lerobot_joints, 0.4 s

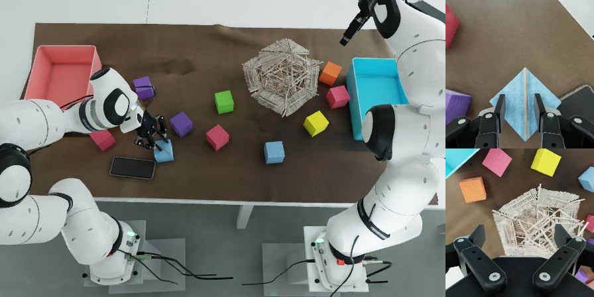R joints 11 11 -19 -82 17 86 121, 595 -382 338, -10 22 -97, -79 58 21, 88. L joints -60 -22 45 -156 -17 130 122, 314 237 79, -28 -42 -86, -83 56 0, 36. Camera -175 9 1197, 39 0 -92, 3 -100 1
{"right_j1.pos": 11.2, "right_j2.pos": 11.1, "right_j3.pos": -18.8, "right_j4.pos": -82.3, "right_j5.pos": 16.9, "right_j6.pos": 86.4, "right_j7.pos": 120.8, "right_grip.pos": 100, "left_j1.pos": -60.0, "left_j2.pos": -21.9, "left_j3.pos": 44.9, "left_j4.pos": -156.0, "left_j5.pos": -17.1, "left_j6.pos": 130.4, "left_j7.pos": 121.6, "left_grip.pos": 41}

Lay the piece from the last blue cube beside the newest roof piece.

{"right_j1.pos": 11.2, "right_j2.pos": 11.1, "right_j3.pos": -18.8, "right_j4.pos": -82.3, "right_j5.pos": 16.9, "right_j6.pos": 86.4, "right_j7.pos": 120.8, "right_grip.pos": 100, "left_j1.pos": -60.5, "left_j2.pos": -21.2, "left_j3.pos": 45.3, "left_j4.pos": -157.0, "left_j5.pos": -17.9, "left_j6.pos": 131.5, "left_j7.pos": 122.7, "left_grip.pos": 0}
